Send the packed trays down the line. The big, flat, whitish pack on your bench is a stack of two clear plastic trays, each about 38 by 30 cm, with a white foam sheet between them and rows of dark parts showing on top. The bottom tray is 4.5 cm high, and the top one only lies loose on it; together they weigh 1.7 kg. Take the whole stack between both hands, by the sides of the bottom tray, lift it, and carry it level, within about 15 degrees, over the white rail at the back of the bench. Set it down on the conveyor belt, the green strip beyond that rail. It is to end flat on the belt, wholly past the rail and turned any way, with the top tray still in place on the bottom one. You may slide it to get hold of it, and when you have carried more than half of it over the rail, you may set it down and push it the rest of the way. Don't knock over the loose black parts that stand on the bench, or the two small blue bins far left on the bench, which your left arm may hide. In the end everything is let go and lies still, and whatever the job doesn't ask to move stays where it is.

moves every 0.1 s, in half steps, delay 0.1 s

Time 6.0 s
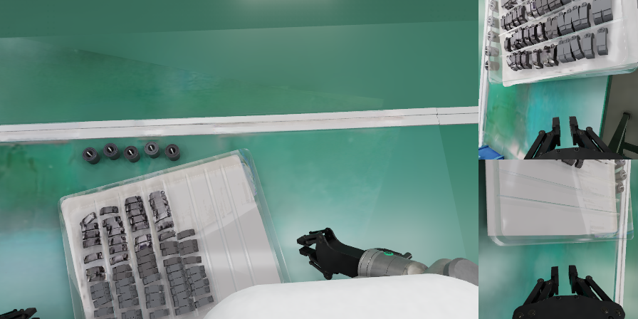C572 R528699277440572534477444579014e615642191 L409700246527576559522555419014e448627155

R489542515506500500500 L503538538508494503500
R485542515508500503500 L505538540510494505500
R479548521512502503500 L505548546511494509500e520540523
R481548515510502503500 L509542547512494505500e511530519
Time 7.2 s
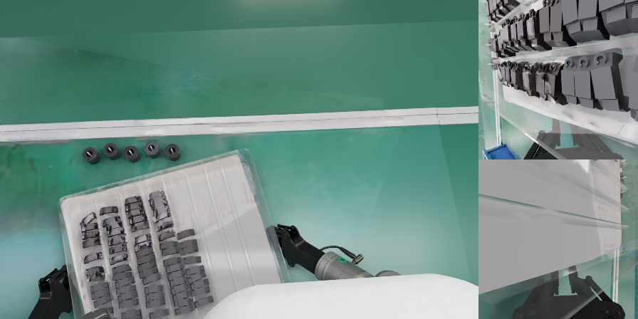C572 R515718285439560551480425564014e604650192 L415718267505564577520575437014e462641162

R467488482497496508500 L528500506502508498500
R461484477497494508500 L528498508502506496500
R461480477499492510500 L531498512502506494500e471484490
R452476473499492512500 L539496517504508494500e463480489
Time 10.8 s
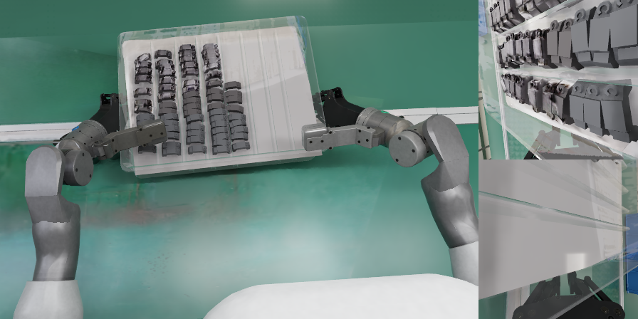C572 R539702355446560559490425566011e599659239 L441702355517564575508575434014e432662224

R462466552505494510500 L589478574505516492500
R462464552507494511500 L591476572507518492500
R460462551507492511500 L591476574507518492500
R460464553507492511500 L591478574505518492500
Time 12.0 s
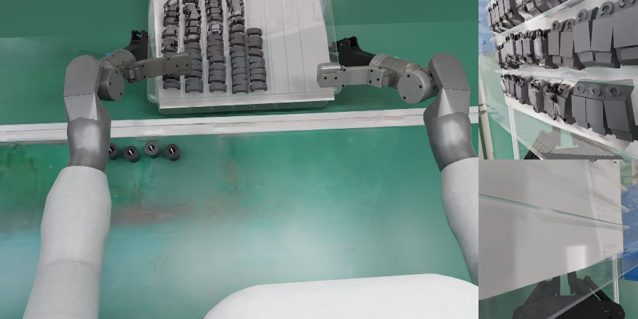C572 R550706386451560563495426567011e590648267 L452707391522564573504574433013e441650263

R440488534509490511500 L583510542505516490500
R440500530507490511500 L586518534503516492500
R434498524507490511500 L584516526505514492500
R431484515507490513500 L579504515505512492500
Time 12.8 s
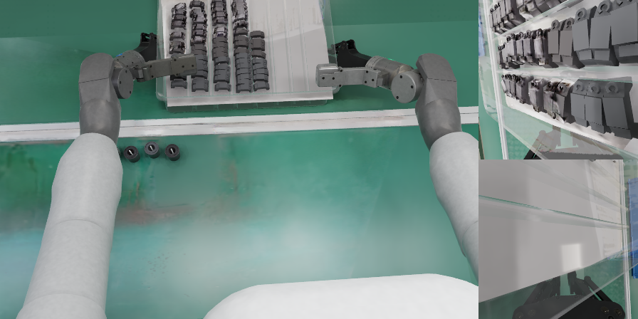C572 R552717391451559564496425566010e584641277 L454717397524564573504574433013e447640275

R457474511506494506500 L547482513506508496500
R469480508506496506500 L535486510506506496500
R482486507504498504500 L524490508502504498500
R480484507 L526490506
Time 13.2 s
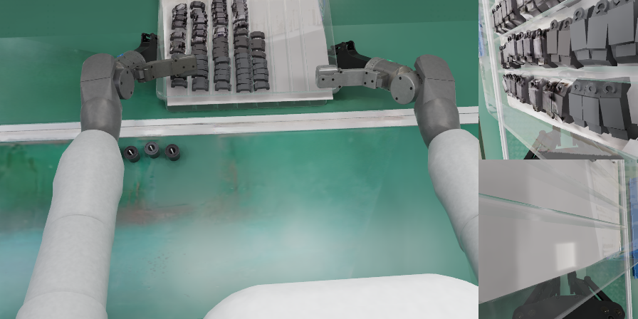C572 R552717391451559564496425566011e583640278 L454718397524564573504575433013e448638277

R490490505502498502500 L516494503502502498500
R498496502500500502500 L508498503502500500500
R504500502500502500500 L502500502
R504502500 L502500500
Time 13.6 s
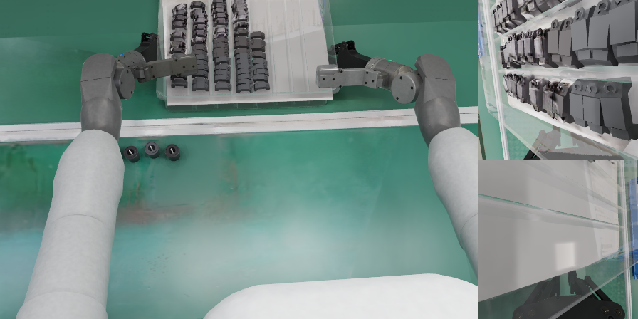C572 R552717391451559564497425566012e583639278 L454717397524563574504575434013e447639276

R508502497 L498500496
R513502493 L495502492
R513504491 L491504489
R511504491 L491504489498500500500
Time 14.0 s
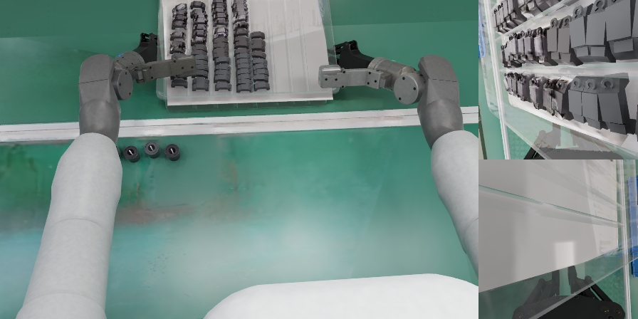C572 R554717390451559564496425566012e585641277 L453717396524563574503575434013e446640275

R511504491 L491502491
R511502493 L492500493
R506502494 L496502496
hold
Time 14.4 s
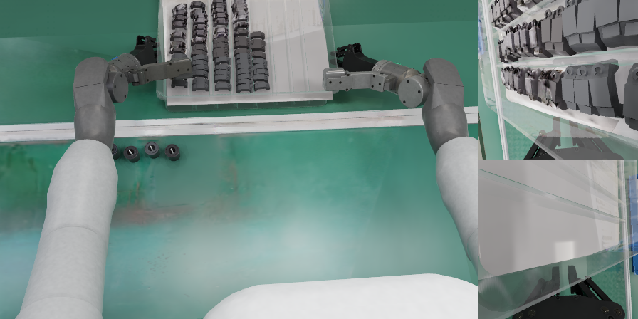C572 R555717389451559564496425566012e587642275 L451718395524564573503575434013e445642273

hold
hold
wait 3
R525492490 L477492484
R548482477 L456482471
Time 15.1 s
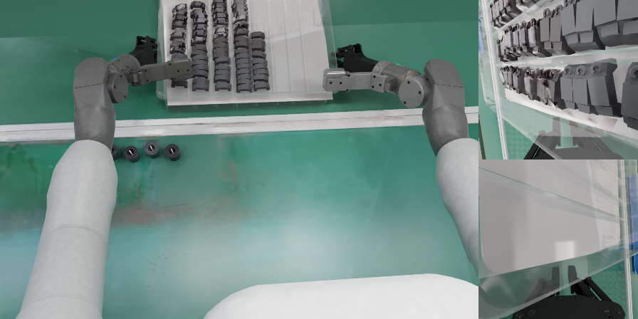C572 R556716388451559564497425566012e590644272 L450717394525564573503574433013e442644270

R561470464500500498531 L441468458500498502530
R555458458500500498531 L449456452500500500530
R547444451500500500540 L457440447502500500540
R544436445500500500534 L460434441502500502534
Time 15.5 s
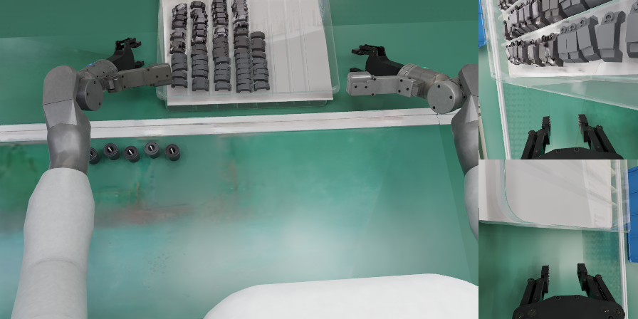C572 R568708380451560564497426567048e600649260 L439708385524565572504574433050e434651257

R536428440502498500524 L472426440502500502523
R530424440502498498510 L474422438500500502509
R517458463 L488452463
R505488488 L495484490
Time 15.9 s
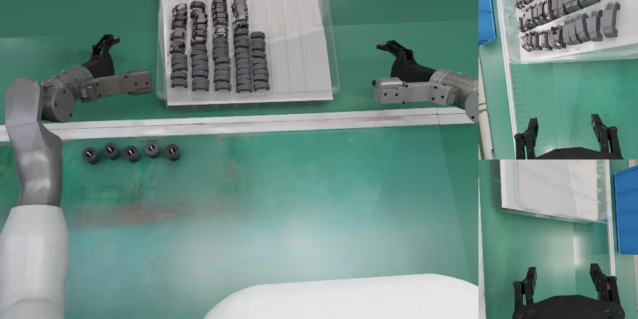C572 R574694370451559564496425566071e609650249 L435695374523564573504574433072e427655246

R498502498
hold
hold
hold
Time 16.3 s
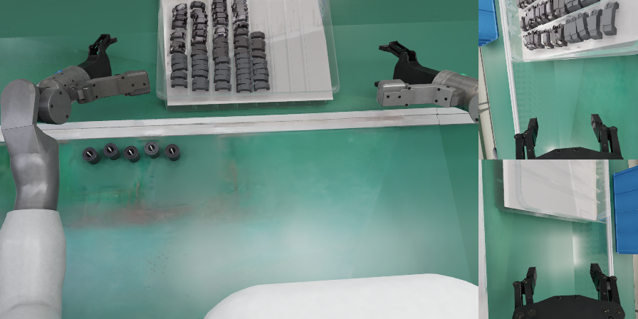C572 R574695370451560564496426567071e610650248 L435695374523565573504574433072e427655245

hold
hold
hold
hold
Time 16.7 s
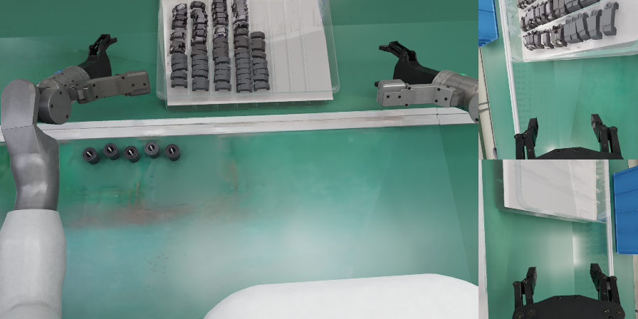C572 R574695370451560564496426567071e610650248 L435695374523565573503574433072e427655245

hold
hold
hold
hold
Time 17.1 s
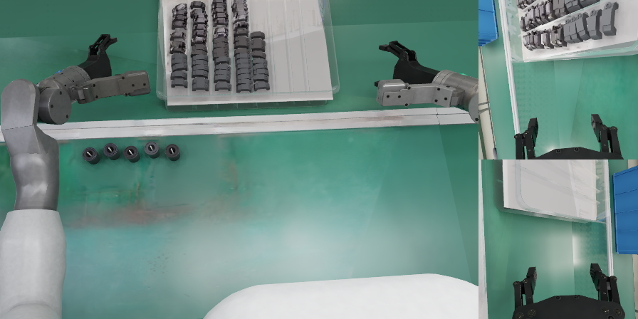C572 R574695370451560564496425567071e610650248 L435695374523565573503574433072e427655245

hold
hold
hold
hold
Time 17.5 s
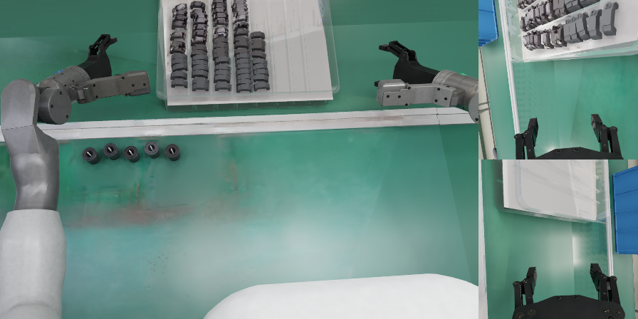C572 R574695370451560564496425567071e610650248 L435695374523565573503574433072e427655245

done
